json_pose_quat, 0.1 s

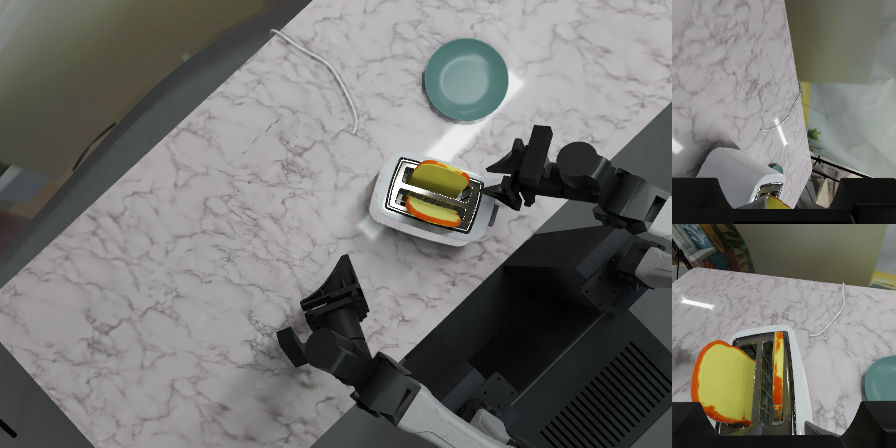R 349 -94 224, 72 45 -52, 43 -89 -17, 40. L 418 194 273, 76 -33 -56, 52 -21 83, 32. Camera 433 193 1320, 5 -3 -100, -70 -72 -1
{"right": {"position": [0.349, -0.094, 0.224], "rotation": [0.183, -0.858, -0.155, -0.454], "gripper": 0.040}, "left": {"position": [0.418, 0.194, 0.273], "rotation": [0.396, 0.734, 0.490, 0.252], "gripper": 0.032}}

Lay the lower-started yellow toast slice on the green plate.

{"right": {"position": [0.369, -0.081, 0.233], "rotation": [0.210, -0.854, -0.154, -0.450]}}
